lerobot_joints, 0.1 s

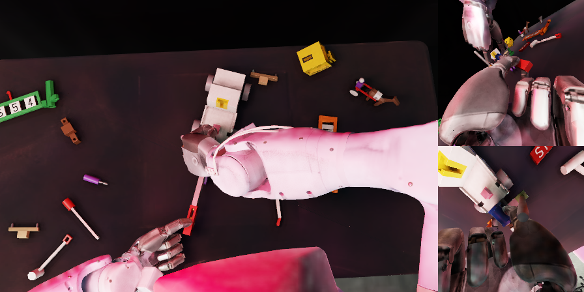R joints 104 -15 -40 96 -127 12 -8, 418 25 74, 46 -20 -87, -36 -93 2, 24, tips -51 -72 198, -47 -105 199, -28 -75 101, -8 -76 93, 11 -84 84. L joints 38 -67 -2 114 18 -7 5, 258 86 70, 38 -91 14, -10 -19 -98, 10, tips -43 86 191, -43 104 190, -28 79 97, -7 80 91, 12 87 82. Camera 240 24 946, 20 -2 -98, -11 -99 0
{"right_j1.pos": 103.9, "right_j2.pos": -15.2, "right_j3.pos": -39.9, "right_j4.pos": 95.9, "right_j5.pos": -126.9, "right_j6.pos": 12.2, "right_j7.pos": -8.0, "right_grip.pos": 25, "right_thumb_x.pos": -50.5, "right_thumb_y.pos": -72.5, "right_thumb_z.pos": 198.1, "right_index_x.pos": -47.1, "right_index_y.pos": -104.9, "right_index_z.pos": 198.5, "right_middle_x.pos": -28.2, "right_middle_y.pos": -74.6, "right_middle_z.pos": 100.9, "right_ring_x.pos": -8.3, "right_ring_y.pos": -75.7, "right_ring_z.pos": 92.6, "right_little_x.pos": 11.3, "right_little_y.pos": -83.9, "right_little_z.pos": 83.7, "left_j1.pos": 37.7, "left_j2.pos": -67.2, "left_j3.pos": -1.8, "left_j4.pos": 113.8, "left_j5.pos": 18.2, "left_j6.pos": -7.5, "left_j7.pos": 4.5, "left_grip.pos": 10, "left_thumb_x.pos": -43.5, "left_thumb_y.pos": 86.1, "left_thumb_z.pos": 191.1, "left_index_x.pos": -43.2, "left_index_y.pos": 104.2, "left_index_z.pos": 190.4, "left_middle_x.pos": -27.7, "left_middle_y.pos": 78.8, "left_middle_z.pos": 96.6, "left_ring_x.pos": -6.9, "left_ring_y.pos": 80.2, "left_ring_z.pos": 90.7, "left_little_x.pos": 12.4, "left_little_y.pos": 86.7, "left_little_z.pos": 82.2}

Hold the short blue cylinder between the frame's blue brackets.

{"right_j1.pos": 103.9, "right_j2.pos": -15.2, "right_j3.pos": -39.9, "right_j4.pos": 95.9, "right_j5.pos": -127.0, "right_j6.pos": 12.2, "right_j7.pos": -7.9, "right_grip.pos": 0, "right_thumb_x.pos": -50.5, "right_thumb_y.pos": -72.3, "right_thumb_z.pos": 198.2, "right_index_x.pos": -47.1, "right_index_y.pos": -104.8, "right_index_z.pos": 198.5, "right_middle_x.pos": -28.2, "right_middle_y.pos": -74.6, "right_middle_z.pos": 100.9, "right_ring_x.pos": -8.3, "right_ring_y.pos": -75.7, "right_ring_z.pos": 92.6, "right_little_x.pos": 11.3, "right_little_y.pos": -83.9, "right_little_z.pos": 83.7, "left_j1.pos": 37.7, "left_j2.pos": -66.8, "left_j3.pos": -1.7, "left_j4.pos": 113.2, "left_j5.pos": 18.6, "left_j6.pos": -6.3, "left_j7.pos": 4.3, "left_grip.pos": 0, "left_thumb_x.pos": -43.8, "left_thumb_y.pos": 85.4, "left_thumb_z.pos": 191.4, "left_index_x.pos": -43.1, "left_index_y.pos": 103.9, "left_index_z.pos": 190.3, "left_middle_x.pos": -27.8, "left_middle_y.pos": 78.9, "left_middle_z.pos": 96.4, "left_ring_x.pos": -6.9, "left_ring_y.pos": 80.1, "left_ring_z.pos": 90.8, "left_little_x.pos": 12.4, "left_little_y.pos": 86.7, "left_little_z.pos": 82.2}
